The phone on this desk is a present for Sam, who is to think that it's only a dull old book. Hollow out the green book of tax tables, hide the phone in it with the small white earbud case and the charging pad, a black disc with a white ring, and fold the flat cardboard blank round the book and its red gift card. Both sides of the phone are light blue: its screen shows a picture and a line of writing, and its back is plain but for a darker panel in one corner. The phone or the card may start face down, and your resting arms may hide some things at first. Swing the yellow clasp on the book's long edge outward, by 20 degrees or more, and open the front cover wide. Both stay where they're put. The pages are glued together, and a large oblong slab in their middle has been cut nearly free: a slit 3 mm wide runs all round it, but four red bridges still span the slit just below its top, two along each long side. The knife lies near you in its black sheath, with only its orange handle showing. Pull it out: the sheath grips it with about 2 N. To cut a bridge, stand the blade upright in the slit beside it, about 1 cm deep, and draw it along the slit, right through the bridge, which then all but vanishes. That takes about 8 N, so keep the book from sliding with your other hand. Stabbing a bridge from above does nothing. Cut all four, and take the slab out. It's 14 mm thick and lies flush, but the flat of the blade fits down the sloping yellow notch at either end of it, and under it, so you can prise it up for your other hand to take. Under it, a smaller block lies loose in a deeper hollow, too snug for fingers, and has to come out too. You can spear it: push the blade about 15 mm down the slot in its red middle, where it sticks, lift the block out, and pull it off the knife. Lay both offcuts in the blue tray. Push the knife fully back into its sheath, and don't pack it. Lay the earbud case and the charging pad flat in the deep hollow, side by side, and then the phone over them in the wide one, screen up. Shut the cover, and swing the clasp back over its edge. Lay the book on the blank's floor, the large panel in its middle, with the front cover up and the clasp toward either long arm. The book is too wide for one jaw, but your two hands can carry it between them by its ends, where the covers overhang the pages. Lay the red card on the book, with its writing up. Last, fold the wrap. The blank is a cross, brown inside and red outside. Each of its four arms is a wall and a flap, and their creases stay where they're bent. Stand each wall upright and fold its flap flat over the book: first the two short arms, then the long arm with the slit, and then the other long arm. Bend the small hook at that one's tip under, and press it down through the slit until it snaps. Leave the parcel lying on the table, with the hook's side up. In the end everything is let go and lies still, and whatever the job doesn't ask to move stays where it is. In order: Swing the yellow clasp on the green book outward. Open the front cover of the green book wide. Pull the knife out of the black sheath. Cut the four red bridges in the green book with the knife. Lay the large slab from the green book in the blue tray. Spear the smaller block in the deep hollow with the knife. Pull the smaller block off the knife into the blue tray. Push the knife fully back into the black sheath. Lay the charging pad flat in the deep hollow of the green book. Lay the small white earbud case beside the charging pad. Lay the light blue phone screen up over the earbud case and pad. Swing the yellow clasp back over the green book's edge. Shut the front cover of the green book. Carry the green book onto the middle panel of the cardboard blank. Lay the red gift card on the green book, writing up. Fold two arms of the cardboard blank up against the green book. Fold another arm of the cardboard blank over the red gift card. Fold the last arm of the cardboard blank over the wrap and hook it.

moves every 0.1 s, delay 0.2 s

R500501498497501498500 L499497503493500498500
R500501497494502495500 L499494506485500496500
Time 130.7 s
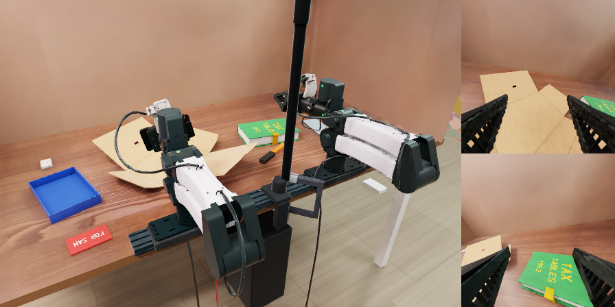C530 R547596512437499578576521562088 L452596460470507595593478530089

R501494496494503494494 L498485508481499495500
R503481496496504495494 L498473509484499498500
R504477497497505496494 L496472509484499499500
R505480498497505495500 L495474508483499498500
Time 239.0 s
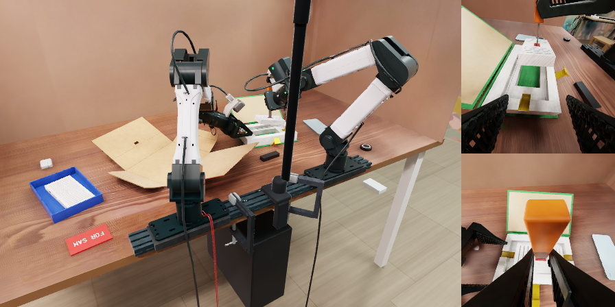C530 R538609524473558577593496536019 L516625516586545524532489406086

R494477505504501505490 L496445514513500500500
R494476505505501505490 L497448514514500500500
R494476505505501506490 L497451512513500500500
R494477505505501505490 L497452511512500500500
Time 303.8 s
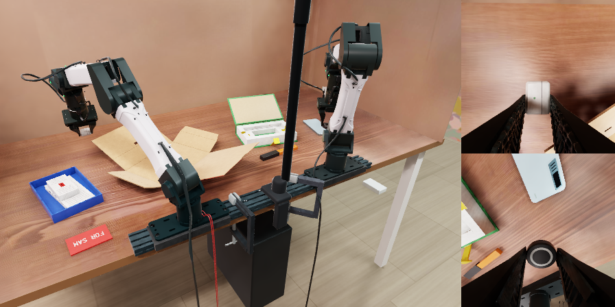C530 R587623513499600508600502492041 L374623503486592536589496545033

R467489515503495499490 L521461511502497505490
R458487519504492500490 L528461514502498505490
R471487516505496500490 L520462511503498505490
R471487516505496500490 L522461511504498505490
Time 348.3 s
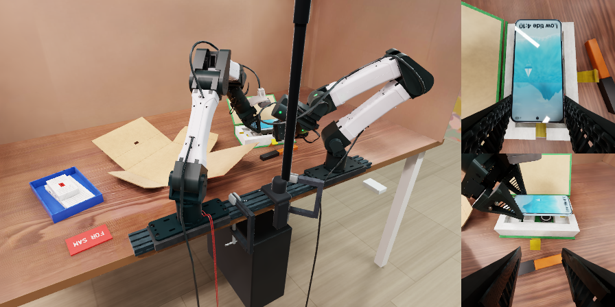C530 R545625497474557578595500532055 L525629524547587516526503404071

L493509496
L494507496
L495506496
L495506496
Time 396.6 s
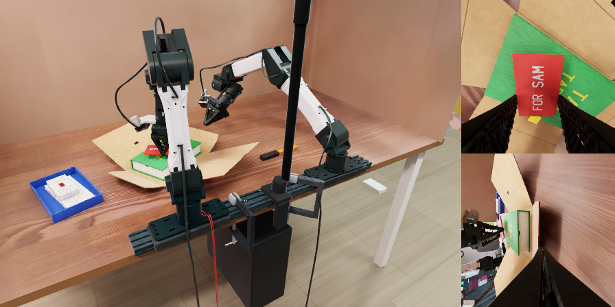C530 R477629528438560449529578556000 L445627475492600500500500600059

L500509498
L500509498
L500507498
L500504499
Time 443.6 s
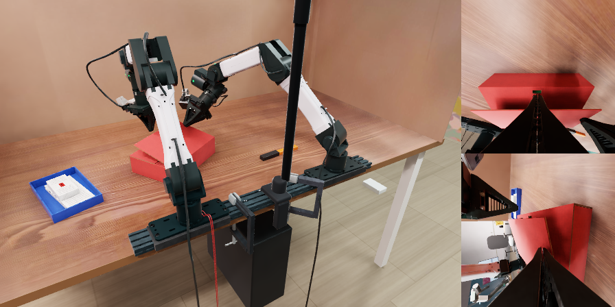C530 R461619505438554443526583549000 L431613494506600499548497588000

L496501503499499504500
L497502503500499503500
L497501504500499503500
L498501504500500503500
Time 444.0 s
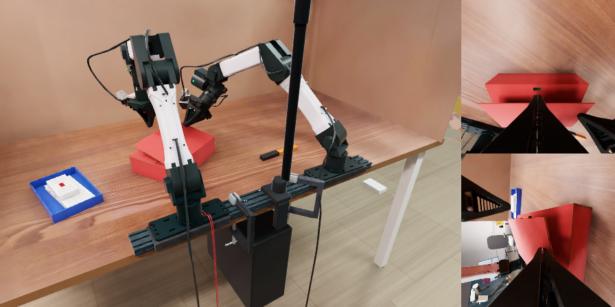C530 R461619505438554443526583549000 L431613494505600499548498588000

L497501504500500503500
L497501504500500503500
L497501504500500503500
L497501504500500503500
L497501504500500503500
L498501504500500503500
L499500504
L499501503
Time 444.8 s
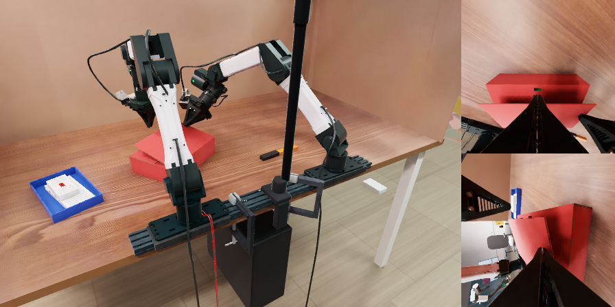C530 R461619505438554443526583549000 L430613494503600499548499588000

L499501503
L499501503
L499501503
L499501503
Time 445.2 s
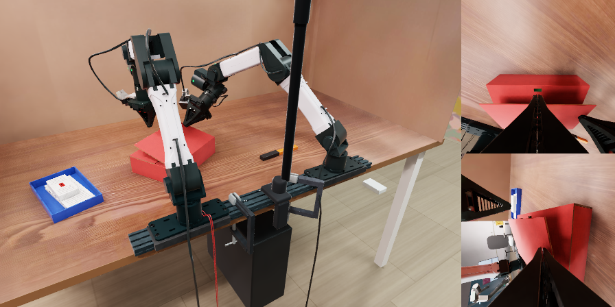C530 R461619505438554442526583549000 L430613494502600499547500588000

L499501503
L499501503
L499501503
L499501503
L499501503
L499501503
L499500502
L500501502
R496505496500500498500 L499500502
R493510492501501497500 L499500502
R494518492501501495500
R498527494501502492500 L499500502
R504534498501502490500 L499500502
R506538501501503489500
R507542501501503488500 L500502501
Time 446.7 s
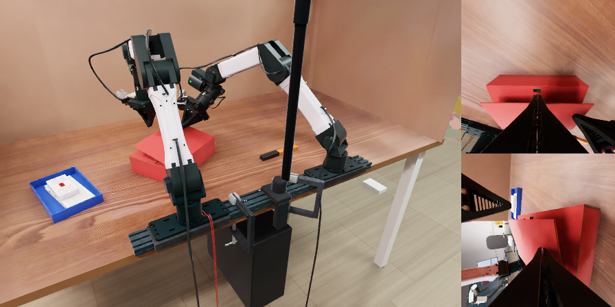C530 R459619503438554443526583550000 L430613494502600500547499588000

R507540501501503489500 L500502501
R507538501501502489500 L500502500
R507536501501502489500 L500502500
R507537501501502489500 L500502500
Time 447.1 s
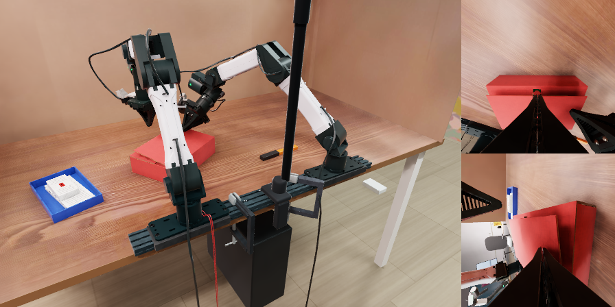C530 R459623502439556443529582550000 L430612495502600500547499588000

R508537501501502489500 L500502500
R508538501501502489500 L500502500
R509540501501502488500 L500502500
R509540501501502488500 L500502500
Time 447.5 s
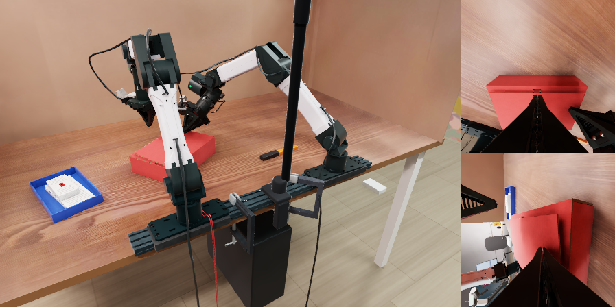C530 R459624502440556443530582549000 L430613495502600499547500588000

R509540501501502488500 L500502500
R509540501501502488500
R509540501501502488500
R509540501501502488500
R509540501501502488500
R509540501501502488500
R509540501501502488500
R509540501501502488500
R509540501501502488500 L512505493501500502500
R509540501501502488500 L524510486502500503500
R509540501501502488500 L530509479501499503500
R509540501501502488500 L522504482503499503500
R509540501501502488500 L511505487504498504500
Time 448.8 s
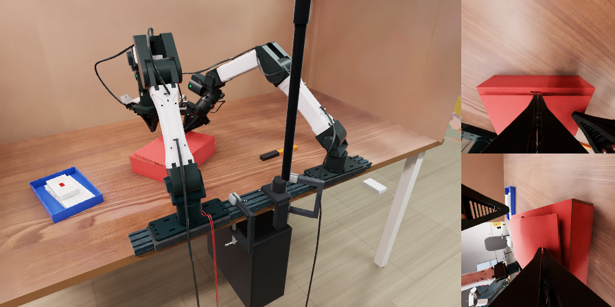C530 R459624502440556443530582549000 L436619492501600498549501587000

R509540501501502488500 L505512487501498502500
R509540501501502488500 L504515487498498500500
R509540501501502488500 L502512490
R509540501501502488500 L501507492
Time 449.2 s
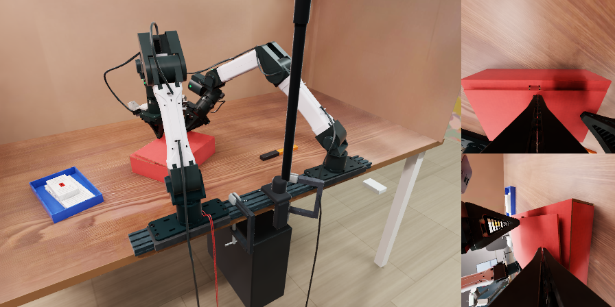C530 R459624502440556443530582549000 L439623490499600500548501588000

R509539501501502489500 L502509490498500500500
R508536501502502489500 L502508490497500499500
R508536501502502489500 L502510489496500499500
R508536501502502489500 L502513488496500499500
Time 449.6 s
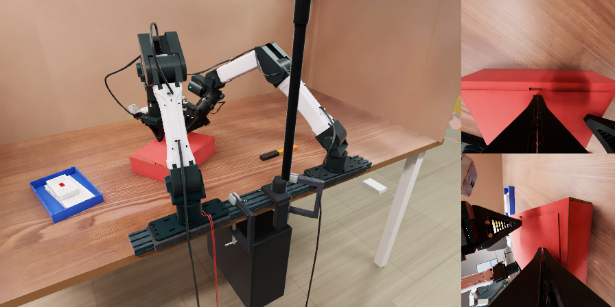C530 R460625502440557443531582549000 L439625490498600500547501588000

R508536501502502489500 L503516487495500498500
R508536501502502489500 L503518486494500498500
R508536501502502489500 L503519485494500498500
R508536501502502489500 L503519485494500498500
R508536501502502489500 L503519485494500498500
R508536501502502489500 L503519485494500498500
R508535501502502490500 L503519485494500498500
R508535501502502490500 L503519485494500498500
R508536501502502490500 L503519485494500498500
R508536501502501490500 L503519485494500498500
R509536501502501490500 L503519485494500498500
R506520501502501493500 L502504490496500499500
R504504500501501495500 L501490495498500499500
R503490501501500497514 L497478492500500500526
R501475502501500500507 L491468494503500502526
R501464512503500503540 L485466484504500502540
R503458520504500504536 L482465477505500502540
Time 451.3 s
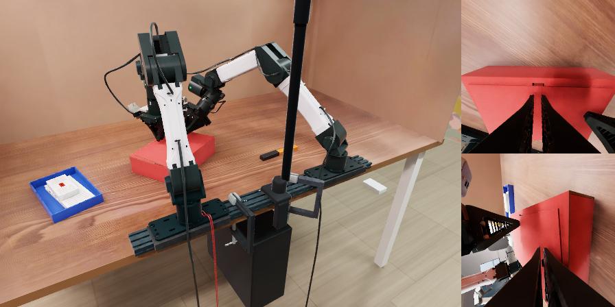C530 R461624501443558442535582546008 L439622488500600497548503588026

R502456525506500506521 L479466474505500502540
R501466524507500507500 L486475479504501502531
R501471524506500508540 L494486486502502501517
R502475520505500506540 L499493490501502500505
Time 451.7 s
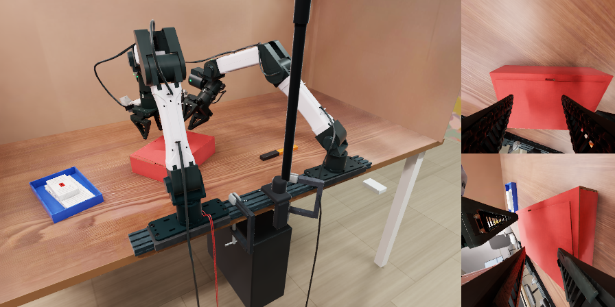C530 R463615504444558441536581546044 L434614484498600500546501589083

R501475519504500506523 L499494490
R500478519504500506505 L499494490
R500483517503500505500 L499494490
R500485516503500505500 L499494490
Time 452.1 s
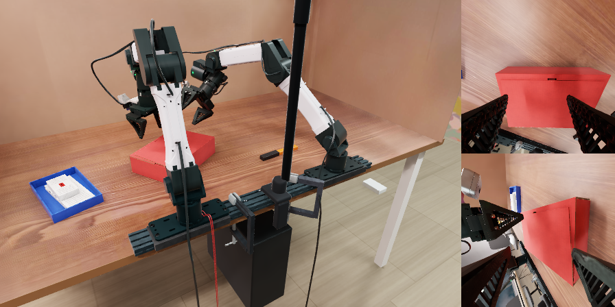C530 R464610506443558442535581547087 L434614483498600500548501588088

R501485515503500505500 L499494490
R501484515503500505500 L500495492
R501483515503500505500 L501496495
R499486514503500505500 L501499498
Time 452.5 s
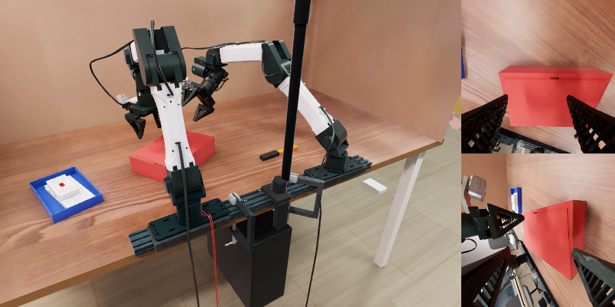C530 R465607508444559442535581547087 L433612482498600501548501588088

R499489512503500505500 L501501498
R499492510502500505500 L501501498
R499492509502501505500 L501501498
R499492509502501504500
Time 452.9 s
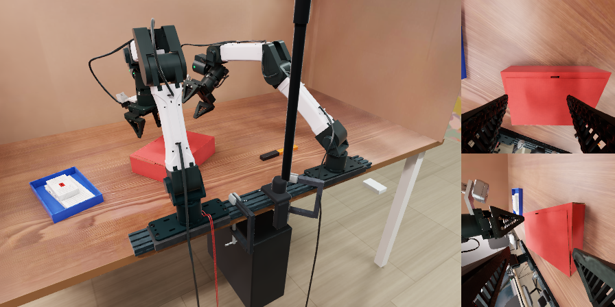C530 R465606509444559442534581548087 L434612481498600501548500588088

R500492508501501504500
R501492508501501503500
R502493508501501503500
R501493508501501503500
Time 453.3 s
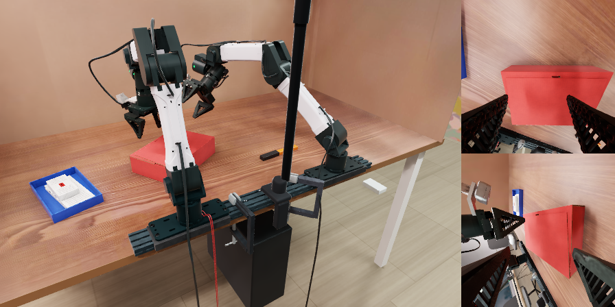C530 R464606510443559443533581549087 L434612481498600501548501588088

R502493508500501503500
R501492508501501503500
R501492507501501503500
R501492507501501503500
R501493507500501503500
R501492507500501503500
R501492507501501503500
R501492507501501503500
R501493507501501503500
R501493507501501503500
R502493507
R501493507
R502492507
R502492507
R502492507
R501492507500501503500
R502492507
R501492506
R500492505
R500492504
R500492504
